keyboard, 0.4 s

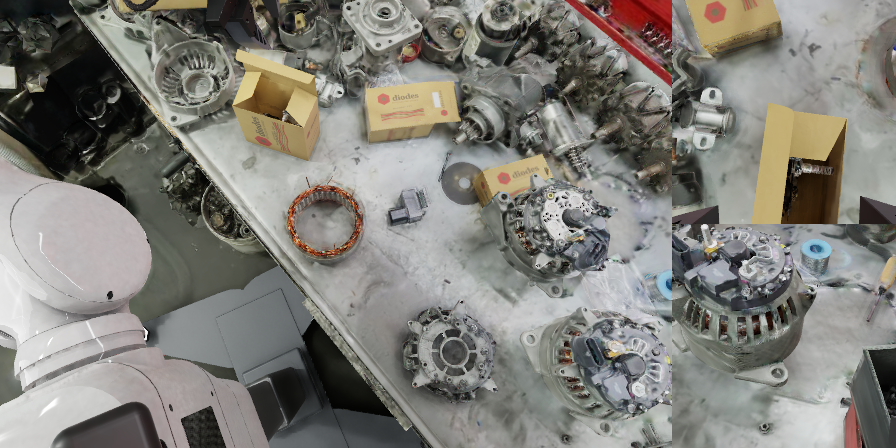R 315 469 -260, 36 63 69, 90 -6 -42, 80. L -89 463 404, 28 96 -2, -21 4 -98, 60. Camera 762, 0 96 28, 100 0 0

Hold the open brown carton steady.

R> a9 f13 w17 k1 q4 L> a8 f15 s15 i1 e1 j6 x5
